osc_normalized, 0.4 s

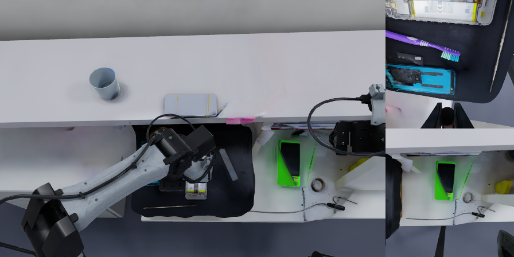R 275 -354 465, 45 2 -89, -1 -100 -2, 98. L 249 76 283, 16 16 -97, -99 -4 -16, 11. Camera 13 -7 1014, 46 3 -89, 1 -100 -2

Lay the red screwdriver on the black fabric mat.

[0.000, 0.000, 0.000, 0.000, 0.000, 0.000, -1.00, -0.102, -0.055, -0.396, 0.167, 0.170, -0.041, 1.00]
